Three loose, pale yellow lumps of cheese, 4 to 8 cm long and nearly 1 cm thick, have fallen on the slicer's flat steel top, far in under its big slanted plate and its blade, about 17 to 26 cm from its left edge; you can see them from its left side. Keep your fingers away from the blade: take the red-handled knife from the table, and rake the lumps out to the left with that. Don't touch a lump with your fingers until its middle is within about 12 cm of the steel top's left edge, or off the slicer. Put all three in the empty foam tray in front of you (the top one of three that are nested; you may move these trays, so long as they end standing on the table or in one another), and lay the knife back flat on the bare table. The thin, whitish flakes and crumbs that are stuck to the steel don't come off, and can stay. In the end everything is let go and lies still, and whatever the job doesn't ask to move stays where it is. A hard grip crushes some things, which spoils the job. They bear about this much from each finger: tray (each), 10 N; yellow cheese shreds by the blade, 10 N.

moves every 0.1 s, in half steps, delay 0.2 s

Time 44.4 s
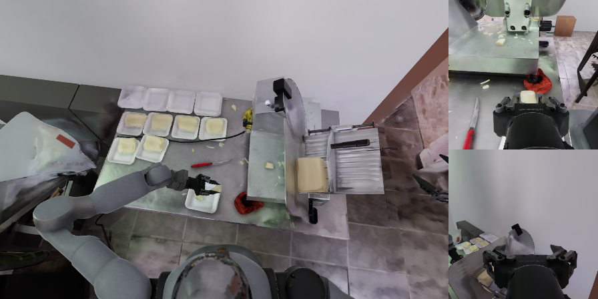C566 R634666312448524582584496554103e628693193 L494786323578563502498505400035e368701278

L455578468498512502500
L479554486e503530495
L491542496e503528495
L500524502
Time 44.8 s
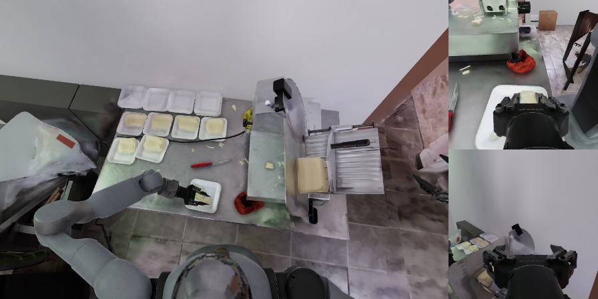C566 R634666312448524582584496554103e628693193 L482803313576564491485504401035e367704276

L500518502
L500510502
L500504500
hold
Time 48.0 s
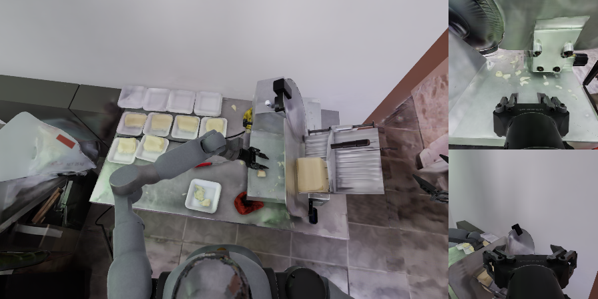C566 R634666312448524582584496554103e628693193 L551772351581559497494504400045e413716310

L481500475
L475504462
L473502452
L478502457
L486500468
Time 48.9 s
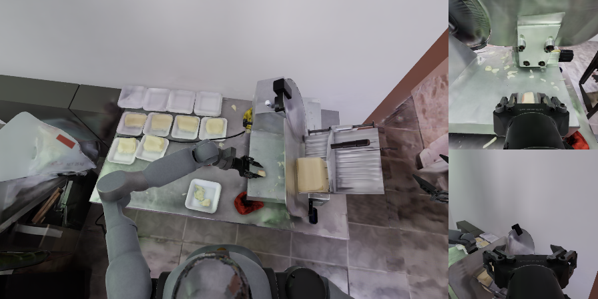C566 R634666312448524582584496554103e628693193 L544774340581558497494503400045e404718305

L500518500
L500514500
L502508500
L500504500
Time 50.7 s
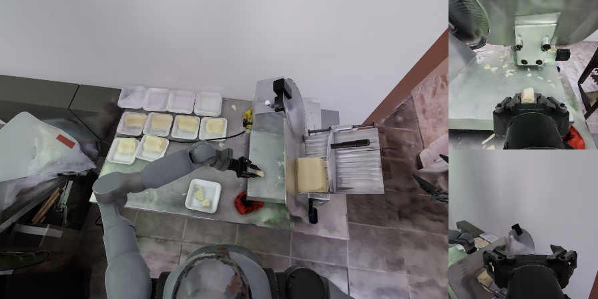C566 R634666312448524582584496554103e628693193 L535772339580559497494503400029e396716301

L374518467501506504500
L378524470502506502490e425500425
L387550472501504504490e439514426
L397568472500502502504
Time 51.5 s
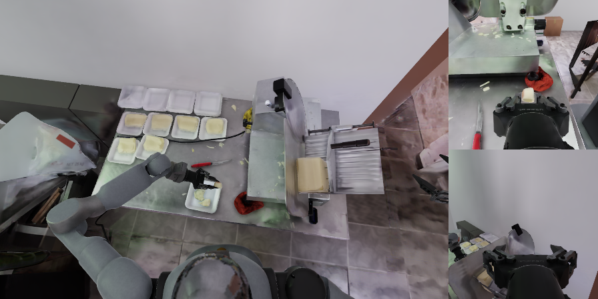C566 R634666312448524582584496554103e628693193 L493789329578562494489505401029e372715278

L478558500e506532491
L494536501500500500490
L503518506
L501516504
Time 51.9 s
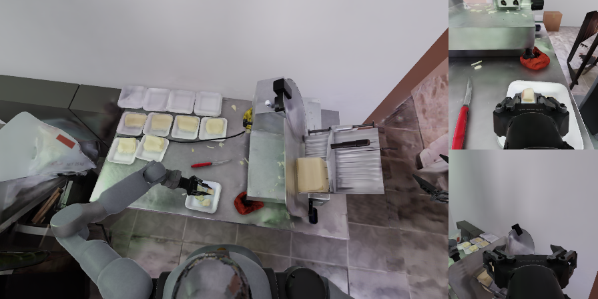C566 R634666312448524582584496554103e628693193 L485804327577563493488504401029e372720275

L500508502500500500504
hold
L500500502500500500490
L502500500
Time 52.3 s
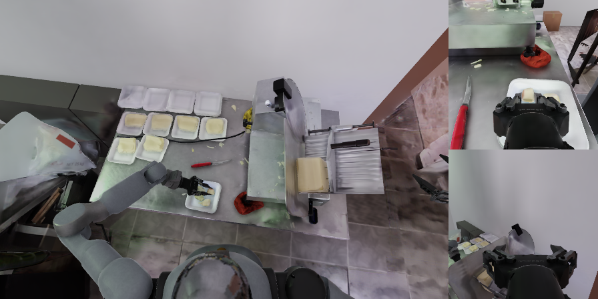C566 R634666312448524582584496554103e628693193 L485807327578563493488504401029e373721276

hold
L502500500500500500514
L500500500500500500510
L500500500500500500506
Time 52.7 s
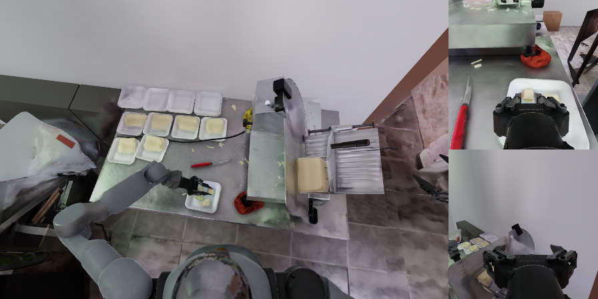C566 R634666312448524582584496554103e628693193 L485807327578563493488504401030e373721276

hold
L500474500
L500448500
L477416508
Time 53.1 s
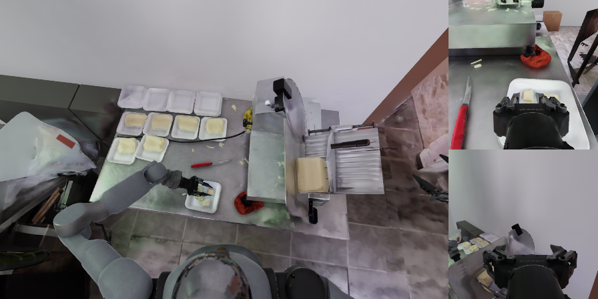C566 R634666312448524582584496554103e628693193 L485806327577563493488504401038e372721275

L455400510
L435416514
L431434513e472478460
L441456511e480488467
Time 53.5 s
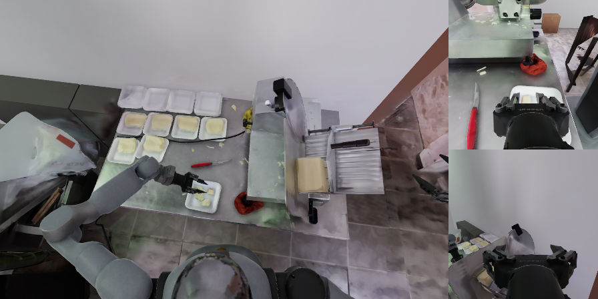C566 R634666312448524582584496554103e628693193 L479791327577563493488503401038e367714272

L456468512
L478484504
L493490507
L498494502
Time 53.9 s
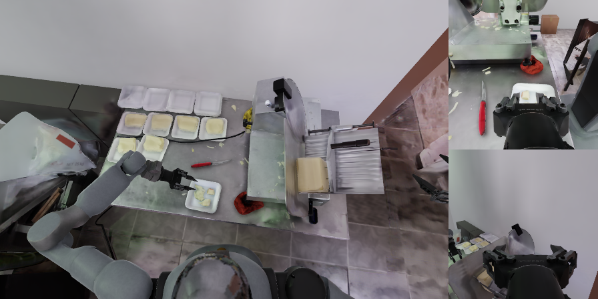C566 R634666312448524582584496554103e628693193 L468783329577563493488504401038e364711266

L498496502
L498496502
L498496502
L498496502
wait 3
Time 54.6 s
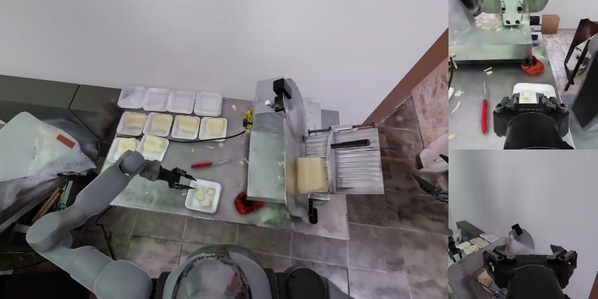C566 R634666312448524582584496554103e628693193 L468782329577563493488504401038e363711266

hold
hold
hold
hold
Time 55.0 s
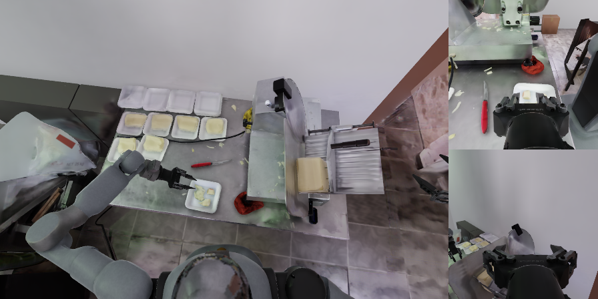C566 R634666312448524582584496554103e628693193 L468782329577563493488504401038e363711266

hold
hold
hold
hold
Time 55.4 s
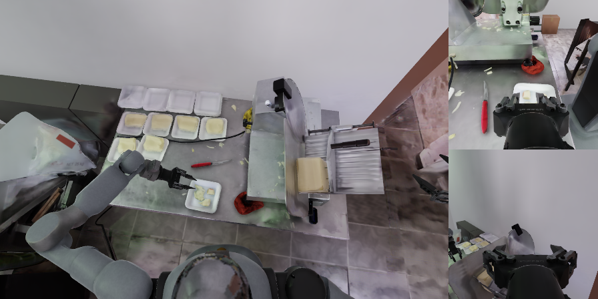C566 R634666312448524582584496554103e628693193 L468782329577563493488504401038e363711266

hold
hold
hold
hold
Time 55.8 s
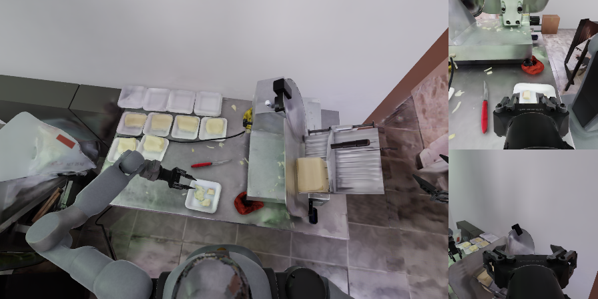C566 R634666312448524582584496554103e628693193 L468782329577563493488504401038e363711266

done
